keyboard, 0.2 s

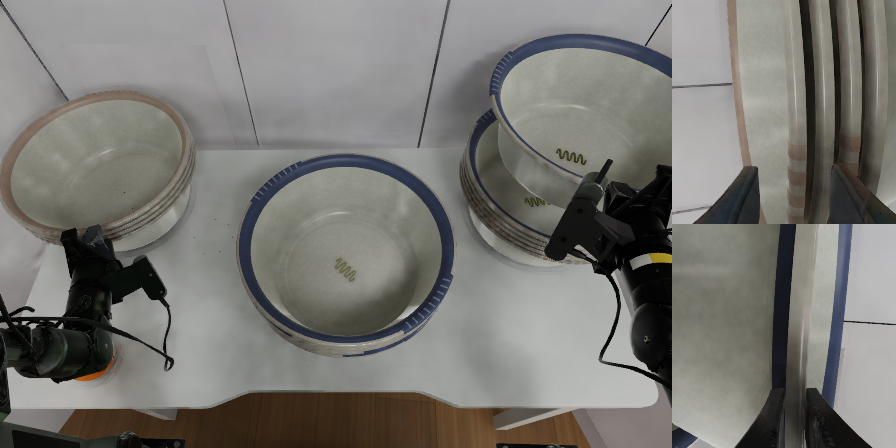R 374 471 332, 24 29 93, 7 -96 28, 7. L -408 627 350, -31 26 92, 8 97 -24, 30. Camera 804, -1 86 51, 100 1 0

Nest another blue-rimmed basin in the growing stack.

R> x7 L> a1 w2 x1
